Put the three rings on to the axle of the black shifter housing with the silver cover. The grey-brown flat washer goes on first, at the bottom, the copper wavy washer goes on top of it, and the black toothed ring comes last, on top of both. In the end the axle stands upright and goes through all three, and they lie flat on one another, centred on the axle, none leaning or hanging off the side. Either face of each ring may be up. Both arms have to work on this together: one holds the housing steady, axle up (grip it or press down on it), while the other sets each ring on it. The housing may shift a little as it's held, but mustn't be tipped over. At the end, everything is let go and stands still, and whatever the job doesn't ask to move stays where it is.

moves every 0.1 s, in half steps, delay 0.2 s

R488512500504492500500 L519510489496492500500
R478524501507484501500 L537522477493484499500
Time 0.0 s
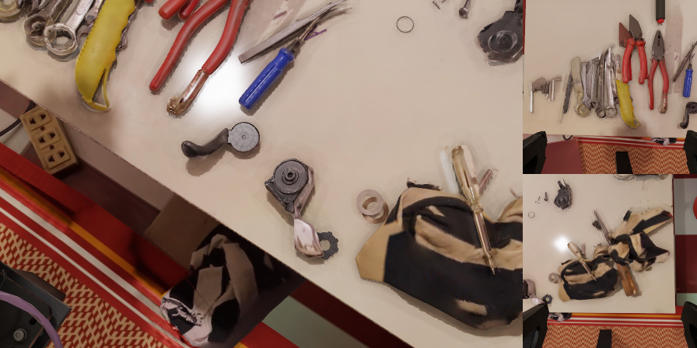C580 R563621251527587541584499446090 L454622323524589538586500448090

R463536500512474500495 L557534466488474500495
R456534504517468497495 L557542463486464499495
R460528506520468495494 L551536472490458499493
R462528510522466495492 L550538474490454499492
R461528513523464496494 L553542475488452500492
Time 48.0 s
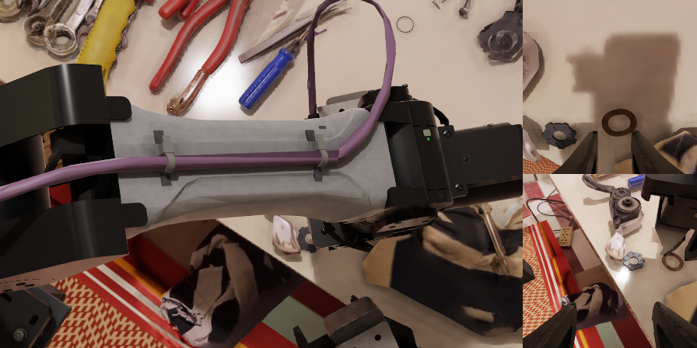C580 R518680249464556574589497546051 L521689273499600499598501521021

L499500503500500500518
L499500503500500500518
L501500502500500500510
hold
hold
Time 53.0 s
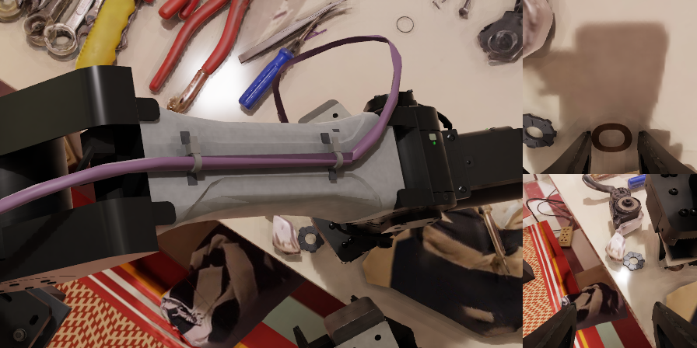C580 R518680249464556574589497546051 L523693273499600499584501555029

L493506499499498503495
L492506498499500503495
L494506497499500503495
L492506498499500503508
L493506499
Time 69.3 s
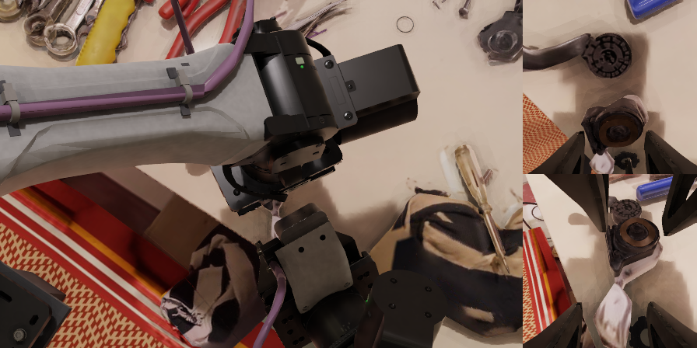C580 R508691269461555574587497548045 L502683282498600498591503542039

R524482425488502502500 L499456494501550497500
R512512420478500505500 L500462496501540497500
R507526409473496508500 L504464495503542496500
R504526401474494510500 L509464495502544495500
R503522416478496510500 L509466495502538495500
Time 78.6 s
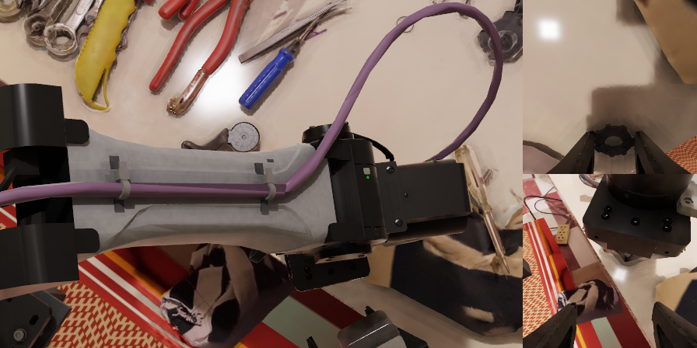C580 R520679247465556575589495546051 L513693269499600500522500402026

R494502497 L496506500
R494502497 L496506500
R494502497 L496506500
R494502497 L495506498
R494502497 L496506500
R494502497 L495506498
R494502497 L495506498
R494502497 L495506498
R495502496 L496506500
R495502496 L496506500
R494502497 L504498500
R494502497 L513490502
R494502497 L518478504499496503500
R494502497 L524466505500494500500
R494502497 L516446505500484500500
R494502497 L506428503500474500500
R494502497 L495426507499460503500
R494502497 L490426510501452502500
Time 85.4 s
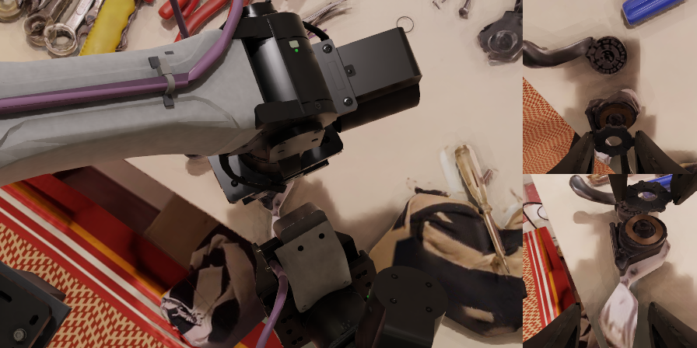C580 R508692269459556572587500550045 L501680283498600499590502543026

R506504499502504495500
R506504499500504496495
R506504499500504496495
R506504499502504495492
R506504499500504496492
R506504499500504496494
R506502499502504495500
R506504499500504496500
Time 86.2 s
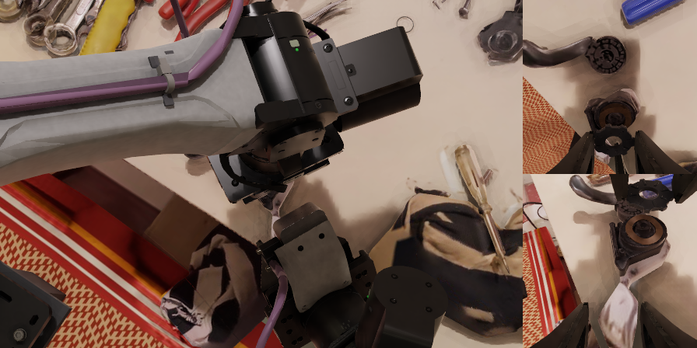C580 R508692269459556572587500550034 L502679283499600499590502543026

R506504499500504496500
R506504499500504496500
R505504497500504496495
R506502499502504495495
R503502498500504496492
R503502498501504497492
R503502498501504497492
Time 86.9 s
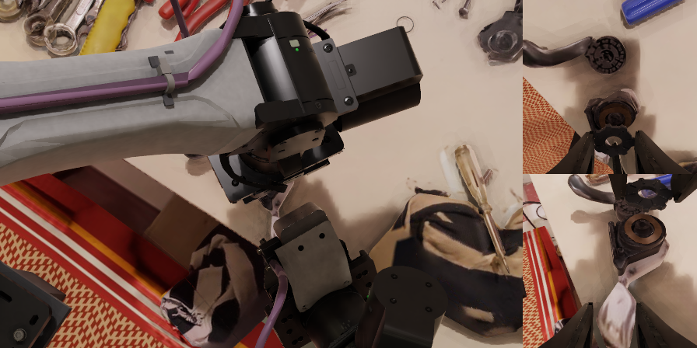C580 R508693269459556572587500549027 L502679283499600499590502543026

R505502497501504497495
R505502497501502497495
R505502497501502497506
R503502498
R503502498
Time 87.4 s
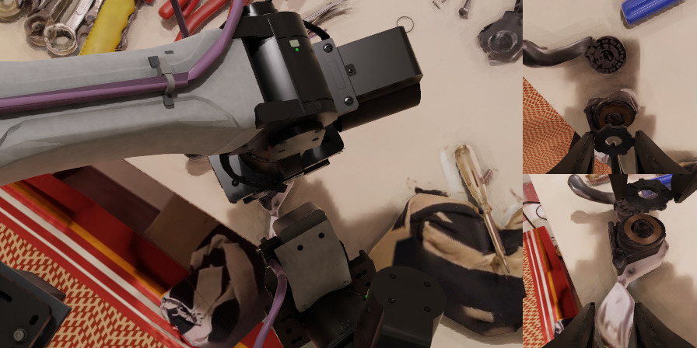C580 R508693269459556572587500549026 L502679283499600499590502543026

R503502498
R503502498
R503502498
R503502498
R503502498
R503502498
R505502497
R505502497
R503502498
R503502496
R503502498
R503502498
R503502498
R503502498
R503502498
R503502498
R502502499 L500506500
R500500500500500500500 L501510497
L501514497
L501518497
L501522497
L500526496
L497528495
L494530494
L494530494
L494532494
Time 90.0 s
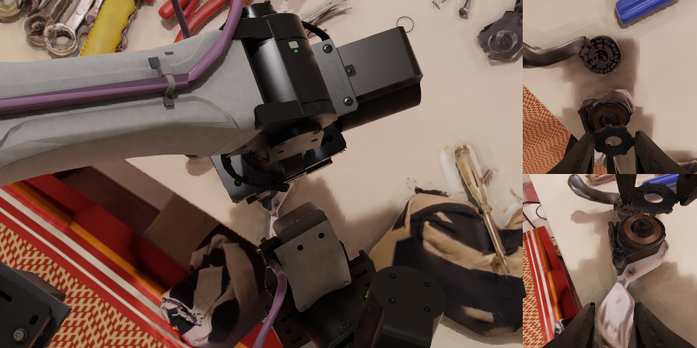C580 R508693269459556572587500549026 L502680284500600499590500544026

L494528494
L494528494
L494526494
L494526494
L493526492
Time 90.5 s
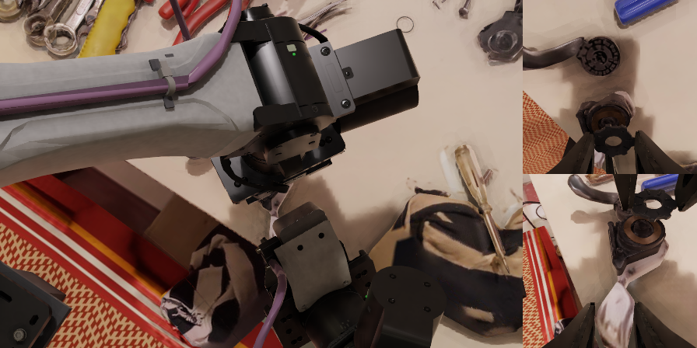C580 R508693269459556572587500549026 L503681284501600500590499544026

L493524492
L492524493
L492524493
L492524493
L492524493
L492524493
L493522495
L496514497
L502506499
hold
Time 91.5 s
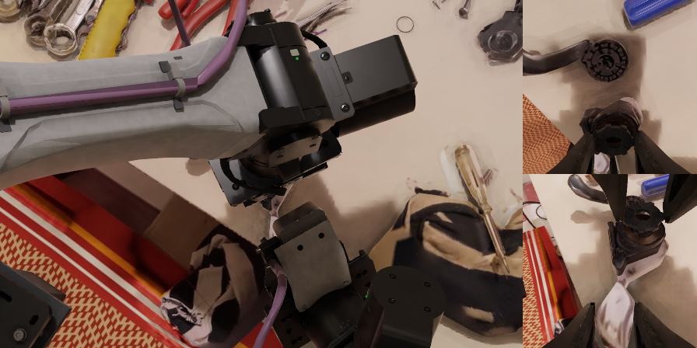C580 R508693269459556572587500549026 L501684283499600499590502544026

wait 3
L501502497
L503500496
L503502496
L503502496
L501502497
L501504497
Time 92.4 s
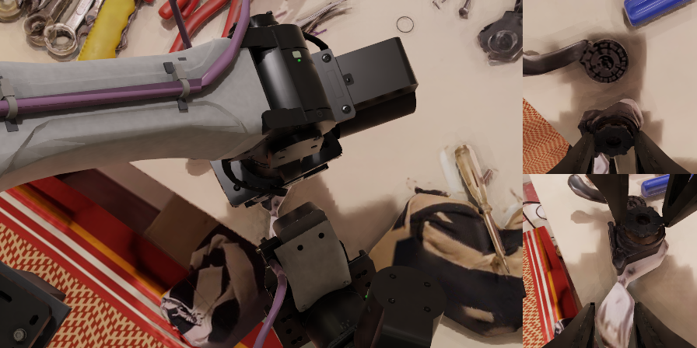C580 R508693269459556572587500549026 L502684283499600499590502544026

L501504497
L501506497
L501504497
L501504497
L501504497
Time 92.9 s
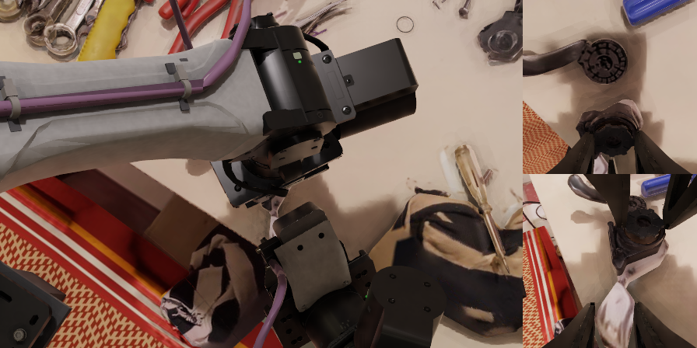C580 R508693269459556572587500549026 L502685283499600499590502544026

L501504497
L501504497
L499504498
L499504498
L499504498
L499504498
L499504498
L499504498
L499504498
L498504497
L498504497498514501500
L496504493497528502500
L493504492495514503500
L492504490496494505500
L494502494496474505500
L494502494496462505500
L494502494496482505500
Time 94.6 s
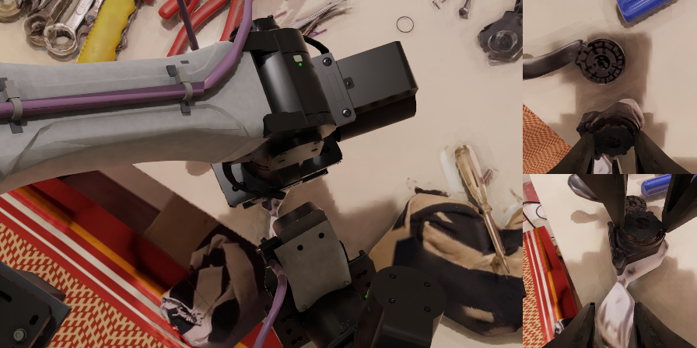C580 R508693269459556572587500549026 L502685283499600499591502541026

L494502494495506503500
L499502498498514501500
L501502502502512499500
L501502502500508500500
hold
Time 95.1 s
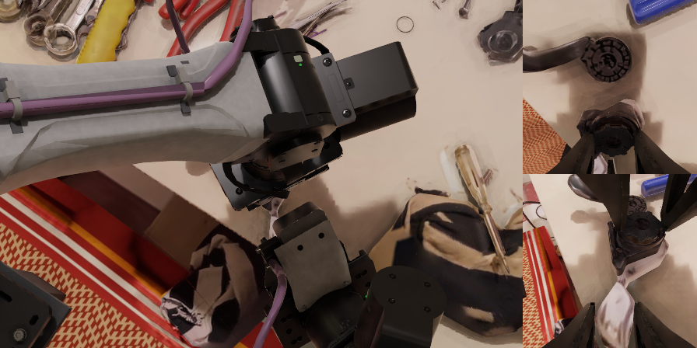C580 R508693269459556572587500549026 L502685283499600499589502547026

hold
hold
L500500500
L502498499
L502498499500502500514
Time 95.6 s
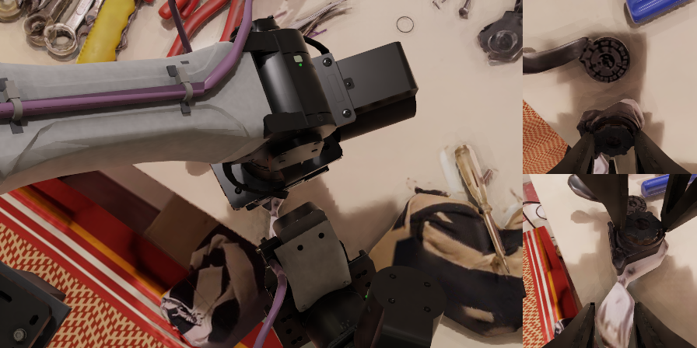C580 R508693269459556572587500549026 L502685283499600499589502545026

L502498499500500500514
L500498500500500500509
L501492502
L501492502
L501492502
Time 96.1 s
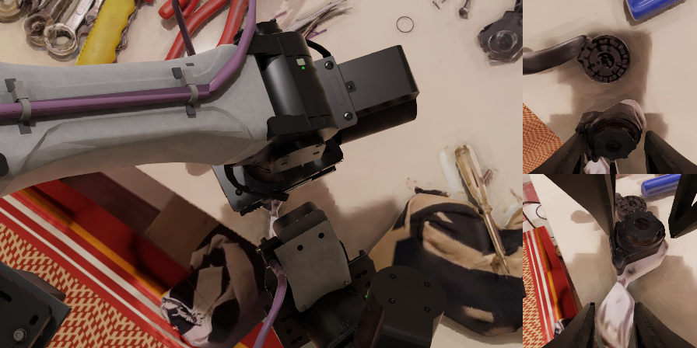C580 R508693269459556572587500549026 L502686283498600498590502544038

L501490502
L501492502
L501470502
L501448502
R500500500500500500519 L494420510
R500500500500500500519 L490396519
R500500500500500500512 L483392523
L467392535
L454400544
L451410543
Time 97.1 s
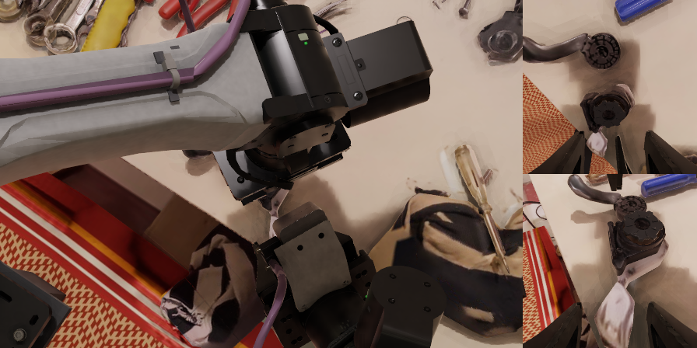C580 R508693269459556572587500549043 L502676284499600498590502543038

R506478490500500500507 L453414542
R512456477500498500507 L455414539
R516448471500494500505 L464426529
R509466463494490501500 L471438518
R499494457484488504500 L477450508
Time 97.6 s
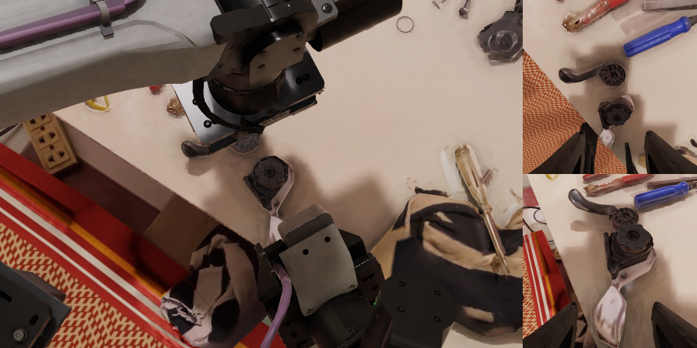C580 R510686268461553575588496548050 L496665293498600498590503544038

R494504456482488505500 L482456508
R494500464487488505500 L485456511504500495500
R495492475493490504500 L488456511505498493500
R496488481495490503500 L490458510505498493500
R497486483497490502500 L491460509505498493500
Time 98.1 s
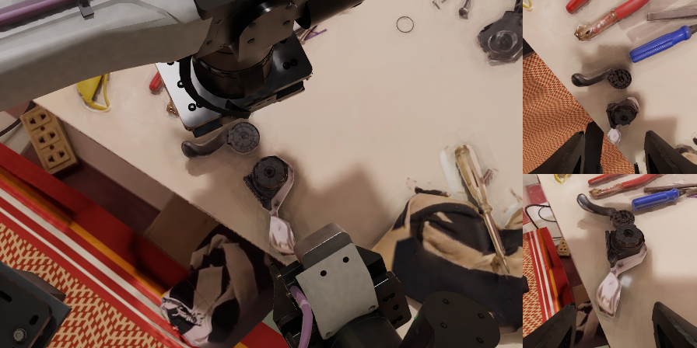C580 R512683263459556572586497551051 L494663294496600496590505542038

R498484485498490501500 L490460508503498494500
R497486486499492503500 L492462507504496495500
R496488489499494503500 L493462508505496493500
R494492494499494503500 L493462508505496493500
R496492497 L493462508505496493500
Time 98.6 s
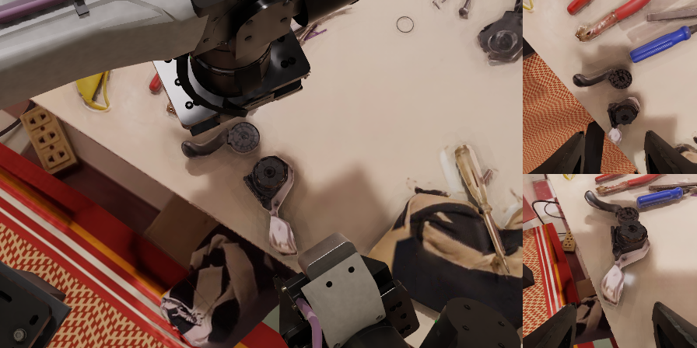C580 R513681261457557570584497554051 L494662294496600496591505542038

R498490501 L493464508505496493500
R498490501 L493464508506496494500
R498492501 L493464508505496493500
R498492501 L493464508505496493500
R497492504 L493464508505496493500
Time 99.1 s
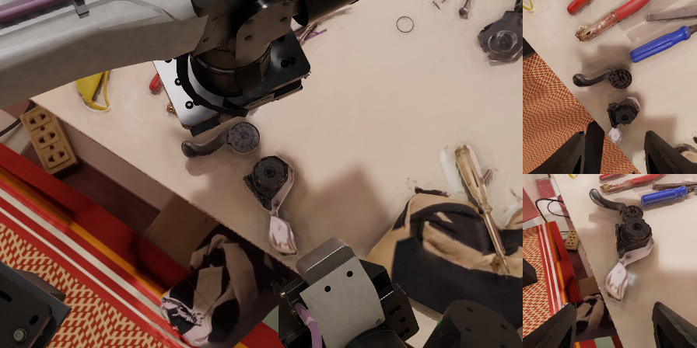C580 R513681260456557569584497555051 L494662294496600496591505542038

R499492503 L493464508505496493500
R499492503 L493464508505496493500
R499492503 L494466506504498495500
R499490503 L496478505
R499490503 L497492502
R499492503 L496502500
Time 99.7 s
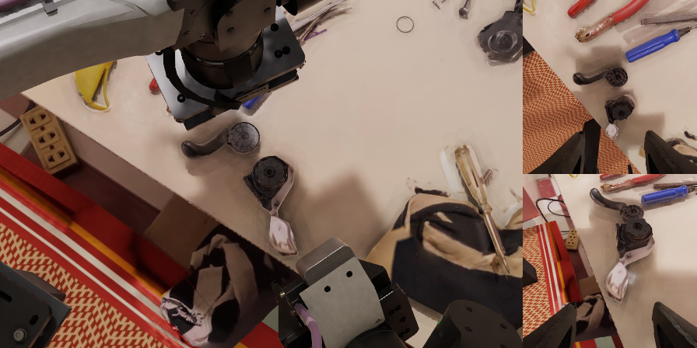C580 R512681260456557569583497555051 L493658295500600498590501543038

R498494501 L497502502
R498496501
R498496501
R498496501
R498496501
R498496501
R498496501
R498496501
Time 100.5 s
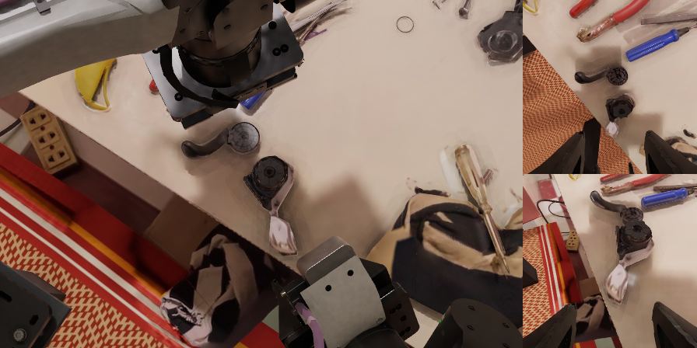C580 R512680260456557569583498555051 L493657295499600498590501543038

hold
hold
hold
hold
hold
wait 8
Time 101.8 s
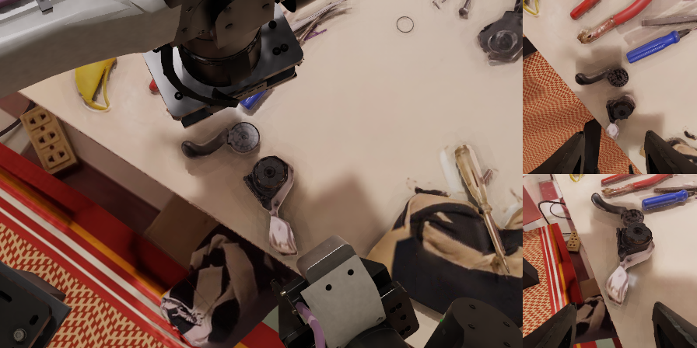C580 R512680260455557569583498556051 L493657295499600499590502543038

done
